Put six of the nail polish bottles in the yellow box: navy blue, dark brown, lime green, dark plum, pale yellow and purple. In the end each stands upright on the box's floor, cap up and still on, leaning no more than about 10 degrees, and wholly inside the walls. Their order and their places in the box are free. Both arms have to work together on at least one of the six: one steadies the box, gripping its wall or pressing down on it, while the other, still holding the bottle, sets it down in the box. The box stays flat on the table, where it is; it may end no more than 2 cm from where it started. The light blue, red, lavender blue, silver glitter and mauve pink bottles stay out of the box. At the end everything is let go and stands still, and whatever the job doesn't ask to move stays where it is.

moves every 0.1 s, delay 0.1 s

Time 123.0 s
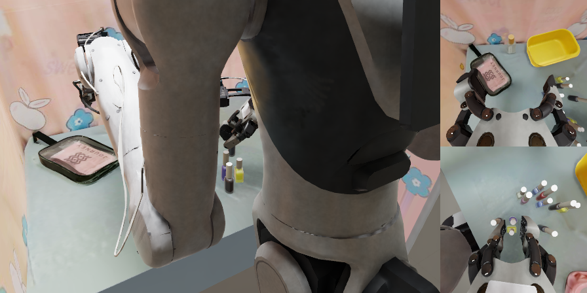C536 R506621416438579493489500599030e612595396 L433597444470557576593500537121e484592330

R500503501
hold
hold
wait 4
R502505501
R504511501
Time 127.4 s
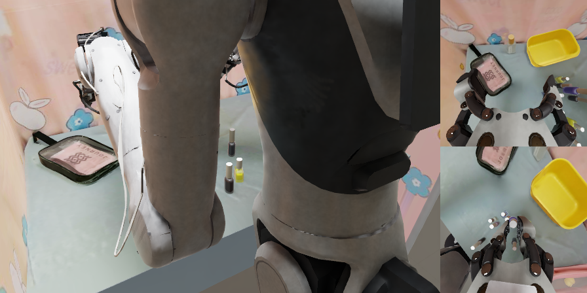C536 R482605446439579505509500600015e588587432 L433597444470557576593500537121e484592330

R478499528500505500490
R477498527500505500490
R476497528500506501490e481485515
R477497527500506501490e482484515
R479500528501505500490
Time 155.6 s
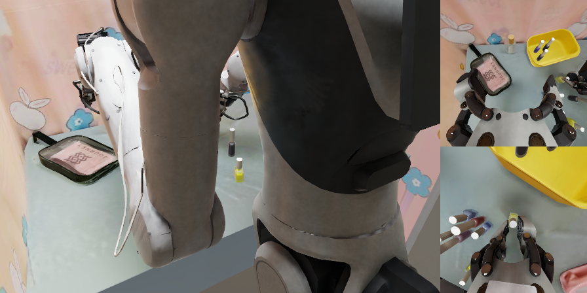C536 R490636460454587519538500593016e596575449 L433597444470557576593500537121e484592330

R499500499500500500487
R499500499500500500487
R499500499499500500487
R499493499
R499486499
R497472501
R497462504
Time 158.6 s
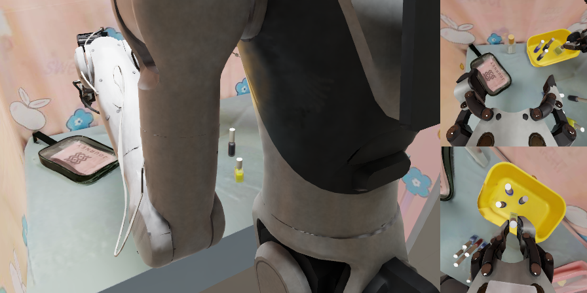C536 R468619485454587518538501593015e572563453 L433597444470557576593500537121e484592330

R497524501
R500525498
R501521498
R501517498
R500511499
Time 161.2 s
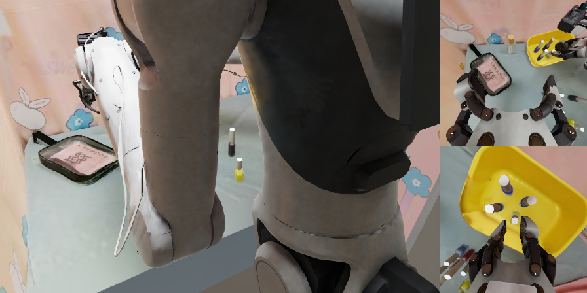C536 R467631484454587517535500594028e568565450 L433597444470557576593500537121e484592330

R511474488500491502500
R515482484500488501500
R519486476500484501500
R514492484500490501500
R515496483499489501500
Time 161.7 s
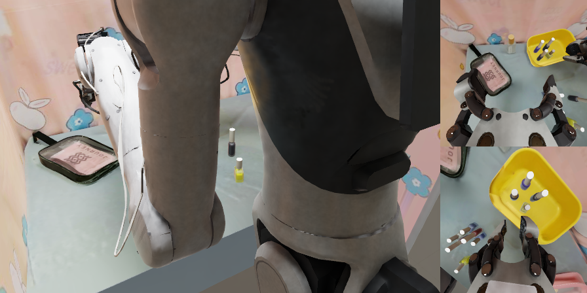C536 R474620476449586507515501599028e580565455 L433597444470557576593500537121e484592330

R519495474499484501500
R515497484500490501500e517506499
R515499484499490501500e516507498
R518498474499485501500
R522498471499482501500
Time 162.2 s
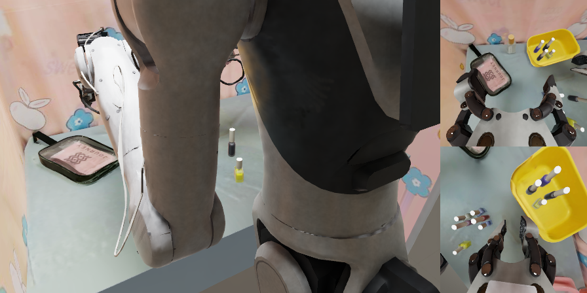C536 R482618465447585493491502600028e589567455 L433597444470557576593500537121e484592330

R522500471499482502500
R522501472499483502500
R523501470499482501500
R523501470499482501500 L501504508499499499460
R522501470499482501500 L503507517499498498460
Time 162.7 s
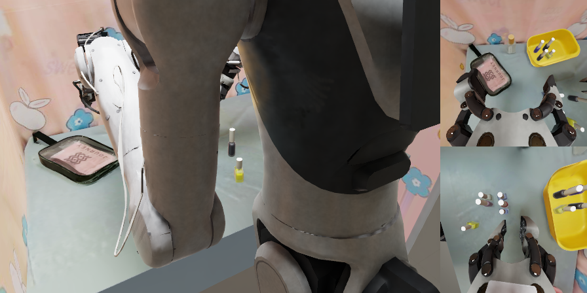C536 R493617450450583474458503591028e598567455 L433597445470558576593500537115e484592331

R520501473499484501500 L506511527498497496460
R517501476500486501500 L507514532497496495460
R514501481500488501500 L507512529498497495463
R514501481499488501500 L507513529498497495478
R516501479499487501500 L506517530497495495492
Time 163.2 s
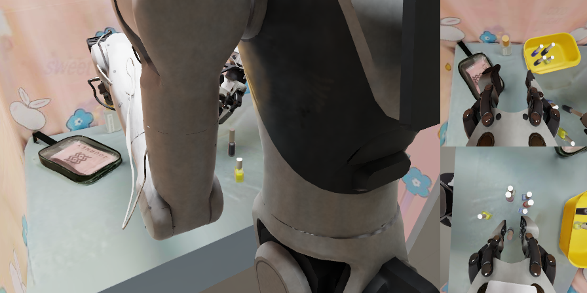C536 R502618439457581461435502576028e603566455 L435603457469563571590495543046e484592343

R515501480499489501500 L507516528498496495500
R514501480499489501500 L507517526498496495500
R516502479500487501500 L505521527497495494500
R514502481500488501500e503491506 L506519525497496494500
R512503483499489501500e502489507 L505518521497496495500
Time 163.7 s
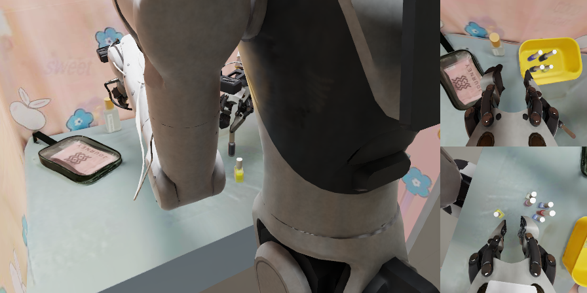C536 R509618429465580451419501559028e605566455 L438614470470570565585489552042e485590356

R512503487501490500500 L504517517497496496500
R510502488501492500500 L504516514498497496500
R508501490500493501500 L502512511499497497500e493497509
R507501494500495500500 L501510509499498497500e491497507
R505501499 L500505505
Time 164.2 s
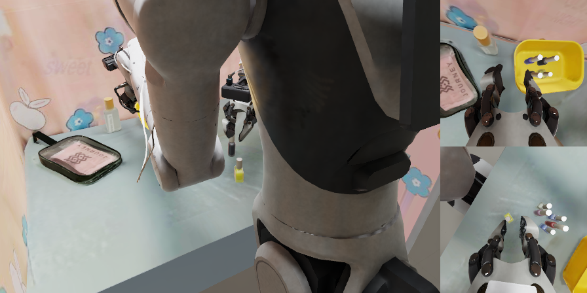C536 R514620422472579445411501546028e605561458 L439622477471574560580485558042e485588364

R504501497500497500500 L500504504499499499500
R504502496500497501500e498487507 L500506503
R505504497501497500500 L501506504499498499500
R504504497501497500500 L501506504
R503503495500496500500 L501505504499499498500e493498503
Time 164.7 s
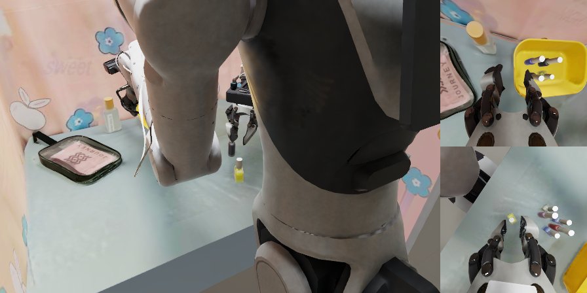C536 R516621420475579444409500541028e604556461 L440625479471576558579485559042e484587366

R503502495500497500500e495488506 L500505503e491499502
R502501499 L499503502
hold
hold
hold
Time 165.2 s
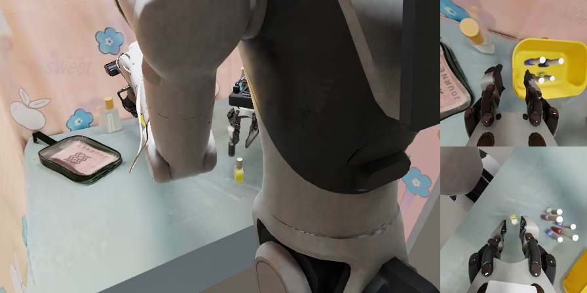C536 R517622419477579443407500538028e603554462 L440627480472577557578484560042e482587367

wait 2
R500506501 L500504501
R499512502 L500509502
R500521501 L500516503500499500500
R500526499e492502500 L500519504
R501524498e491497502 L501518504
R502521500 L500515503
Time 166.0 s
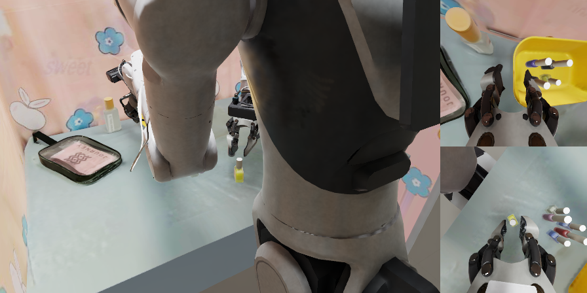C536 R517630419476579443408500538028e602556461 L439633481471577557578484561042e482587368

R500514500 L501510503
R500511498e492494503 L501507502
R500506498499500500473e493492504 L501503501500500499460e494500499
R501502502501499500473 L501501501500500499460e494500499
R499500501500500500485 L499500500500500501472
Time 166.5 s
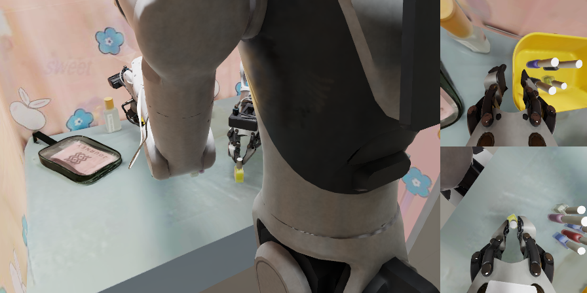C536 R517636419477579443407500538016e599554462 L440637482472577557577483561018e481586368

R499500500500500500487 L500499500500500500492
R500500500500500500487
R500500500500500500487
hold
R500492499
R500485499
R499477501
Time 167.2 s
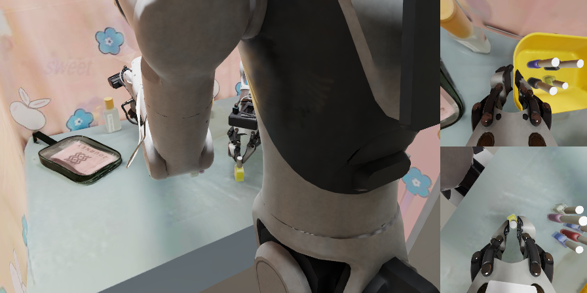C536 R517634419477579443407500538015e599553463 L440637482471577557577484561003e481586368

R498475503e497473510
R498477504e495470510
R500483505
R499490501
R499493502500501500490
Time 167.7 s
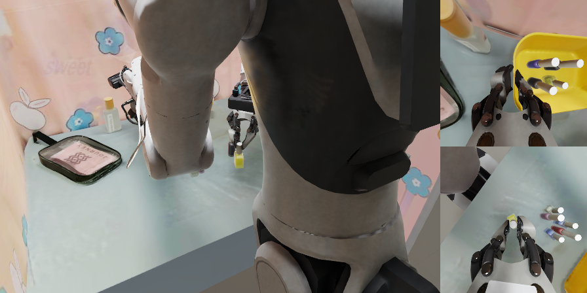C536 R517624420477579443407500538015e599543466 L440637482472577557577483561003e481586368

R499493504500502500490e497483504
R498492505e495479505
R499493505501501500490
R498493503 Le495500498
R499493503500502500490 Le494500498
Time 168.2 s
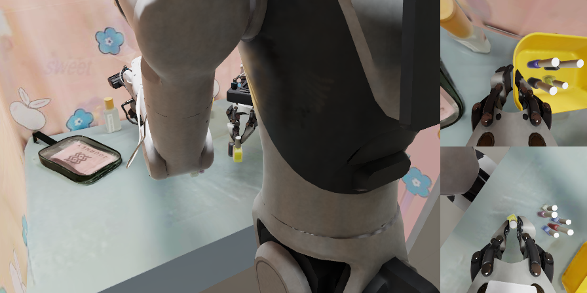C536 R516621422475579444408500540015e598538468 L440637482472577557577483561003e481586368

R498493504e497485502
R499496502e495487502
hold
hold
hold
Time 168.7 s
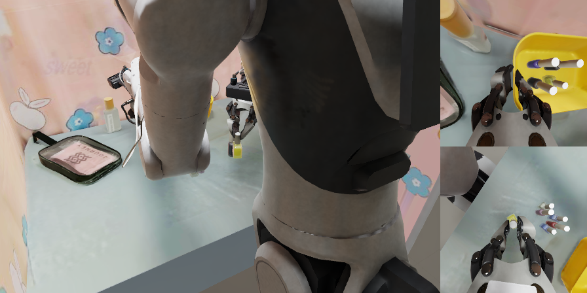C536 R516619423474579445409500542015e597534468 L440637482472577557577483561003e479586368

hold
R495492507500504500490
R491485515500507500490
R487484526501510500490
R484486532501513500490
R485488532501513500490
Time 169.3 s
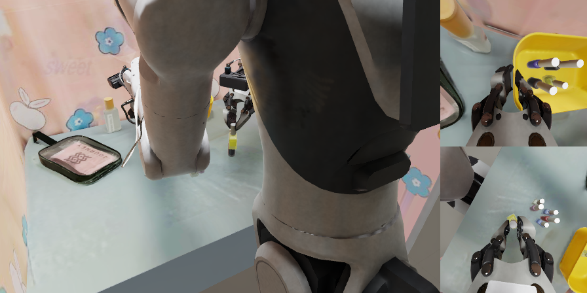C536 R512614428469579447414501552015e598531469 L440637482472577557577483561003e479586368

R485491532500513501490
R484493534500515501490
R486495532501513500490e500494500
R486497531501513500490e497496500
R484499533501514500490
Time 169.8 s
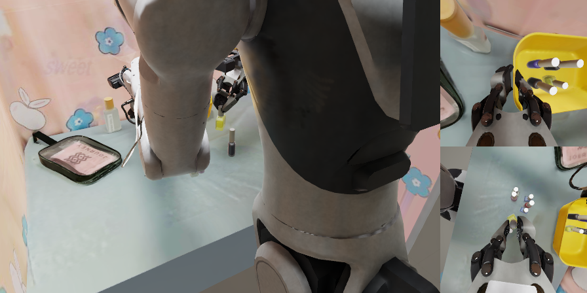C536 R504610442456579456429500571015e599528469 L440637482472577557577483561003e479586368

R487500529500512499490
R486500529500512500490
R483500532500514500490
R486500529500513500490
R486500528500512500490e496509500
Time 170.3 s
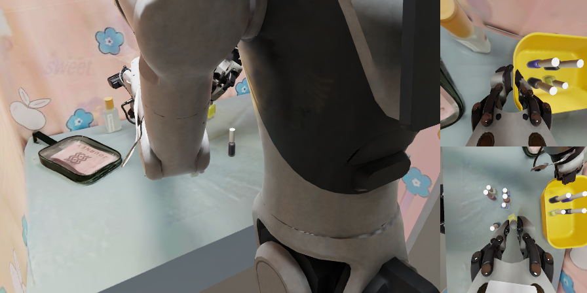C536 R497610457447579468448500586015e597528469 L440637482472577557577483561003e479586368

R484501530500513500490e494511499
R485501527500513500490
R485501527500513500490
R484501530500513500490
R486501528500512500490
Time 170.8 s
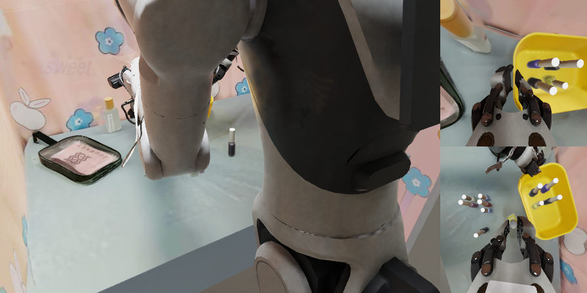C536 R489610471442579482470500595015e593531469 L440637482472577557577483561003e479586368

R486502527500512500490
R484504530500514500490
R485504527500512500490e487514497
R486508525499512500490e485516496
R484511528499514501490
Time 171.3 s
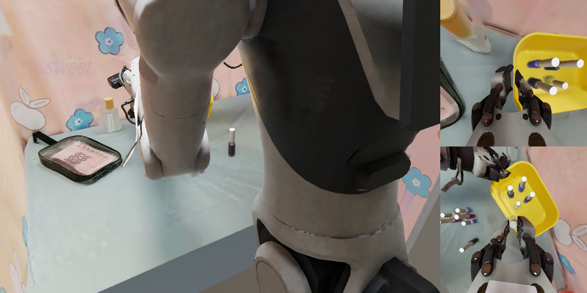C536 R481611486439579496492499600015e587535468 L440637482472577557577483561003e479586368

R485512527499512500490
R486517523499511500490
R487523523500511500490
R489526520500510500490
R492526513499507500490
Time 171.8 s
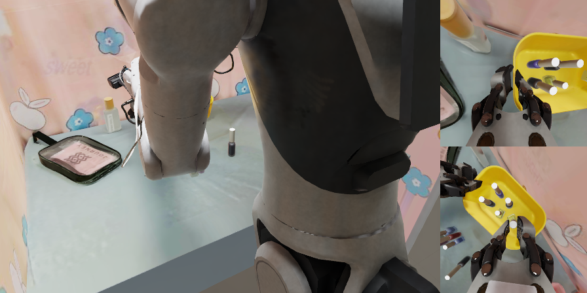C536 R474619499439579509514500599015e576541464 L440637482472577557577483561003e479586368

R495526506499504500490
R497524503
R498520502500501499490
R499516502500502499490
R499510500
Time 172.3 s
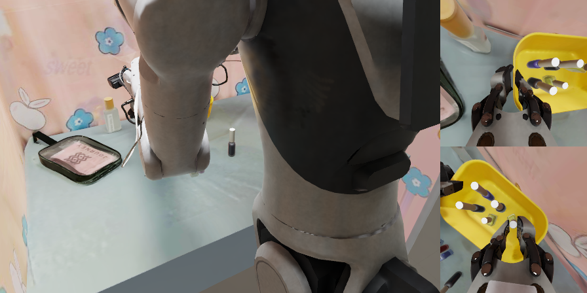C536 R471629503440579513520500598015e568548460 L440637482472577557577483561003e479586368

R500509499
R500509499
R501510499
R501510499
R501510499
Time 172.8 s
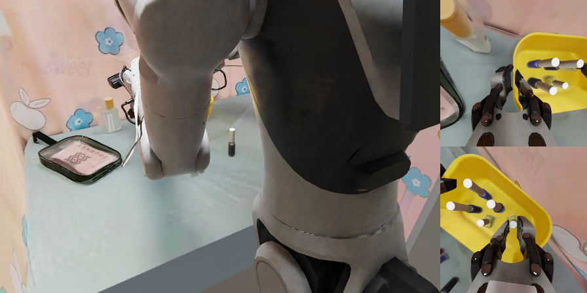C536 R471633503440579513521500598015e565550457 L440637482472577557577483561003e479586368

R501509499
R501506498500500500515
R501503499500500500515
R501503499500500499512
R502503500
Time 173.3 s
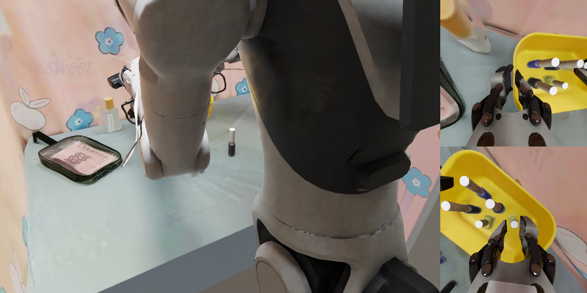C536 R470635503440579513521500598027e564551456 L440637482472577557577483561003e479586368

R501502499
R502502499
R502502499
R502502500
R502502502
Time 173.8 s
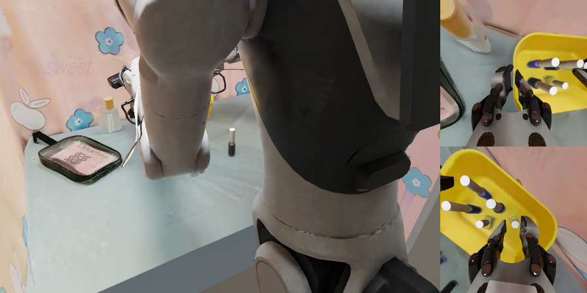C536 R470635502440579513521500598028e564551456 L440637482472577557577483561003e479586368

R502502501
R501502499
R501502499
R502502500
R502502499
R502502499
R502502500
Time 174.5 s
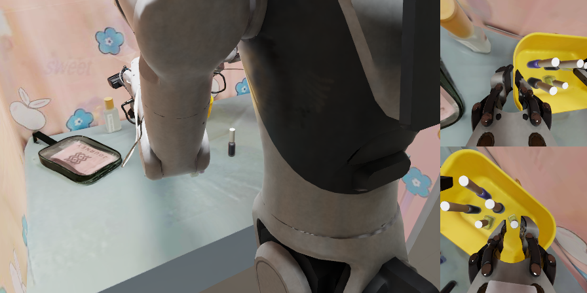C536 R470635503440579513521500598028e563551456 L440637482472577557577483561003e479586368

R503502501
R503502501
R502502501
R502502501
R502502501
R502502499
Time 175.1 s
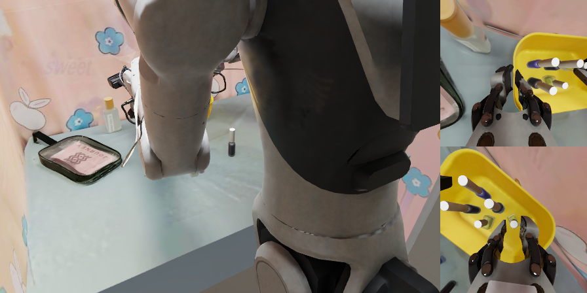C536 R470635503440579514521500598028e564551456 L440637482472577557577483561003e479586368

R502502499
R502502500
R502502501
R502502501
R502502500
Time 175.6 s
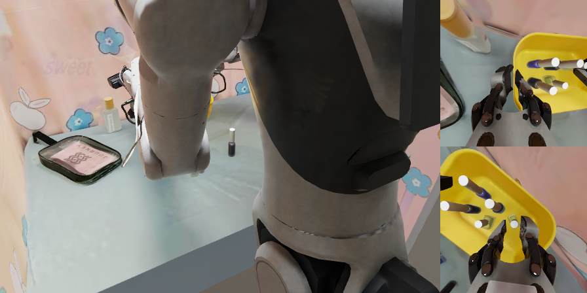C536 R470635503440579513521500598028e564551456 L440637482472577557577483561003e479586368

R502502499
R502502500
R502502501
R502502501
R501502499
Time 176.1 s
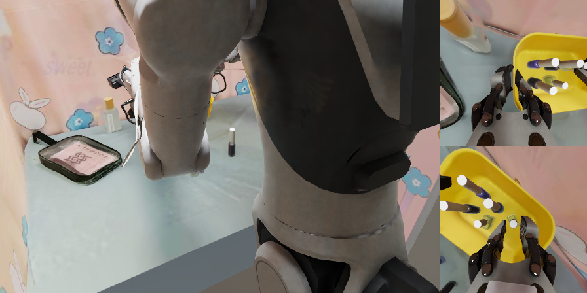C536 R471635503440579514522500598028e564551456 L440637482472577557577483561003e479586368

R501502499
R501502499
R501502499
R501491499
R501481499
R507467493499502500500
R513459487499504500500
R518468478499505500500
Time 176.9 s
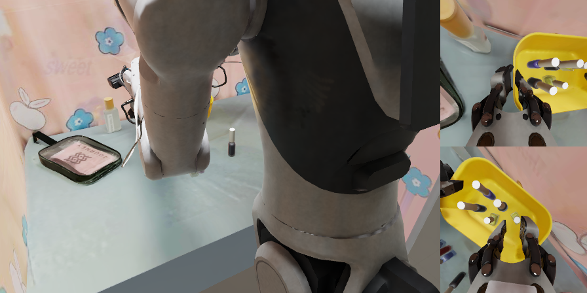C536 R472627500442580514524500597028e571547461 L440637482472577557577483561003e479586368

R520480475499506499500
R520490473499505498500
R520492473499506499500e529503504
R521494471499507499500e528507502
R520497471498506499500
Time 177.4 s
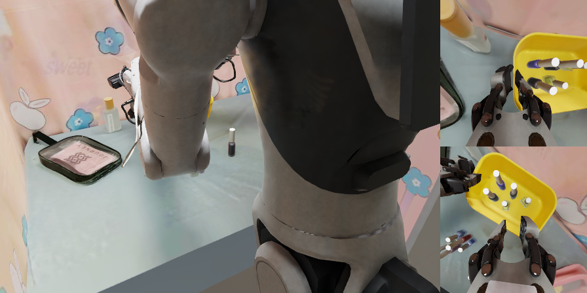C536 R480619487445581521535500594028e587542466 L440637482472577557577483561003e479586368

R520499471498506499500
R521499471498507499500
R520500470498506498500
R521500471499506498500
R521501470499507498500
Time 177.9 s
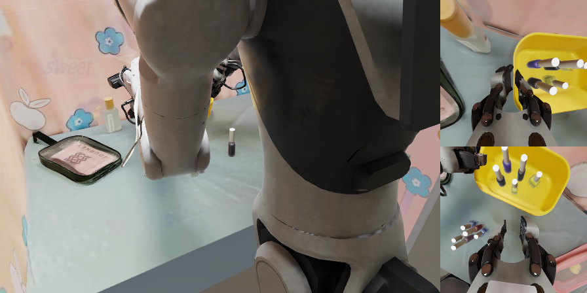C536 R489617473450583526546501589028e596544466 L440637482472577557577483561003e479586368

R521502470498506498500e512512496
R520502469498506498500e511514495
R521501469498507499500
R519501470498506499500
R518502473499505499500
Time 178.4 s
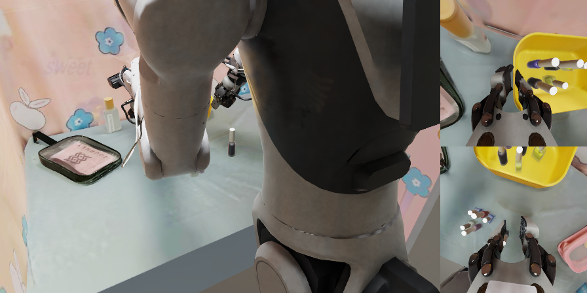C536 R499618458457585530558501582028e601550464 L440637482472577557577483561003e479586368

R516503476499505499500
R516506475497507499500e516566459
R515507476496506499500e511549465
R510506479495504499500
R507506487497502499500
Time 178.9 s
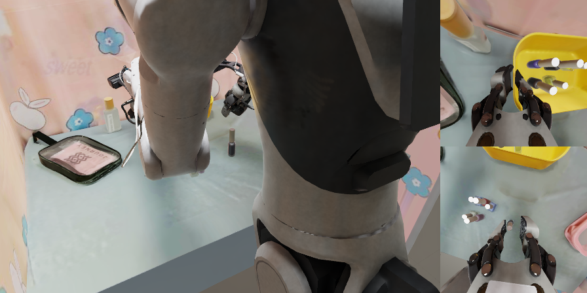C536 R506618448461586533564499577028e606570452 L440637482472577557577483561003e479586368

R504505491499502500500
R504506493e503512488
R503505492
R504505494499501500500
R504505495500502500500
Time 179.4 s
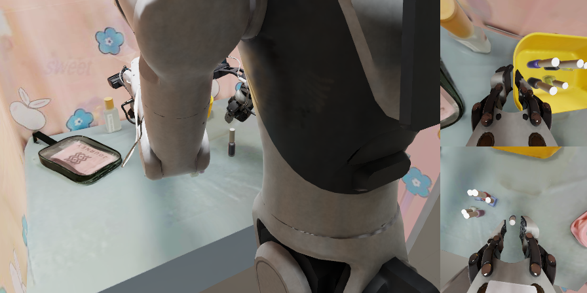C536 R508620444462586533566500576028e608575447 L440637482472577557577483561003e479586368

R504505495e502510489
R502503495
R500501498
hold
hold
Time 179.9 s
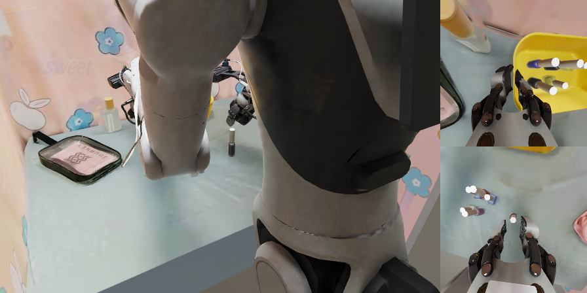C536 R508622443463586533567500574028e609578443 L440637482472577557577483561003e479586368

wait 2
R500506500
R500513500
R501518499
R501520498e503515480
R501516498e503516478
R501513497
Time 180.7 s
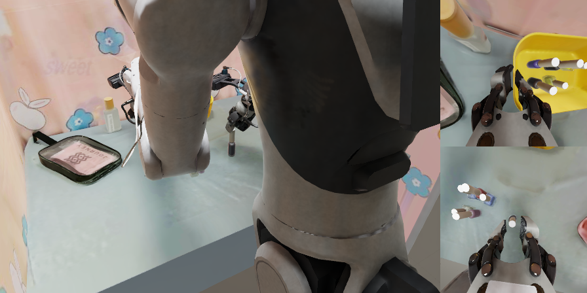C536 R508628443462586534566499575028e609581439 L440637482472577557577483561003e479586368

R500506499499501499472
R501502499499500499472
R499499500500500500484e500502496
R500499501500500500487
R500500499499500501487
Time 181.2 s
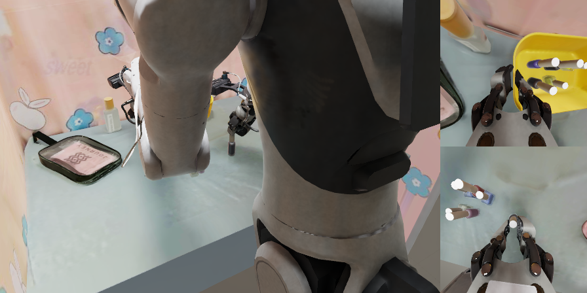C536 R508630443464587533567500574015e610584436 L440637482472577557577483561003e479586368

R500500499500500501487
R501494500
R501487501
R499475502
R498466503e492498505
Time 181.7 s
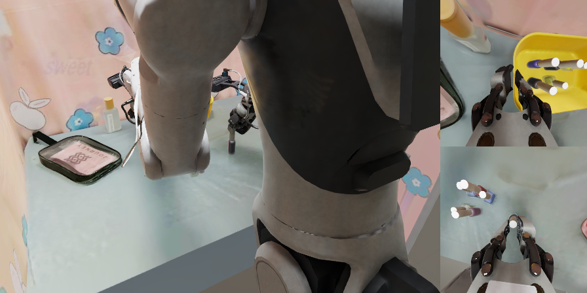C536 R509627442463587532567501574015e609584436 L440637482472577557577483561003e479586368

R495467507e490500503
R493473508
R495485506
R498493505e497491513
Re499495506
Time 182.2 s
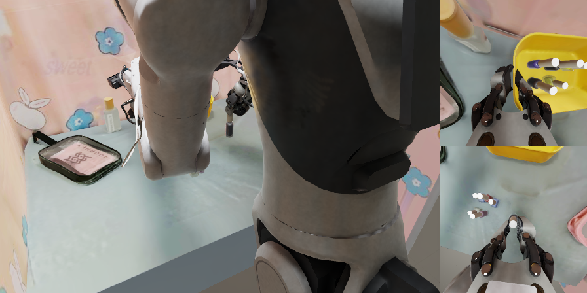C536 R507616445463587533567501574015e606581441 L440637482472577557577483561003e479586368

R501499502
hold
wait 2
R496493507
R492487513
R485484523
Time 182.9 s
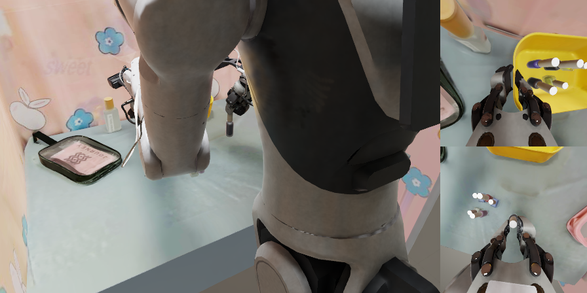C536 R506614446463587532567501575015e605579444 L440637482472577557577483561003e479586368

R481484529e482489514
R482487527
R481490528
R480493529
R481494528
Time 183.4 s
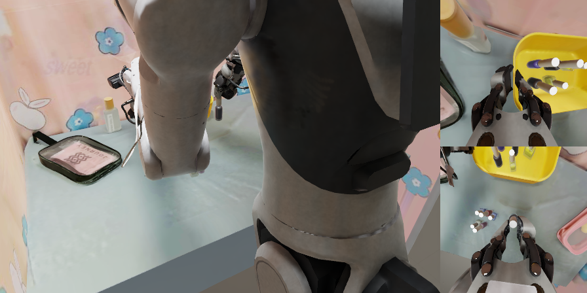C536 R498609459463587533566500575015e598574449 L440637482472577557577483561003e479586368

R481496528
R479498530
R481499528e482488509
R481499528e482486509
R481499531
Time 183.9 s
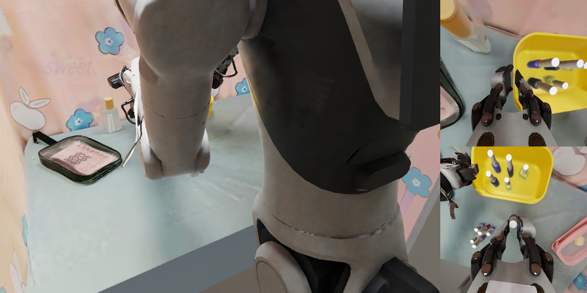C536 R489608473463587533567501574015e589571452 L440637482472577557577483561003e479586368

R481500528
R480501527
R479502528
R481502526e478486504
R485514520e483491501
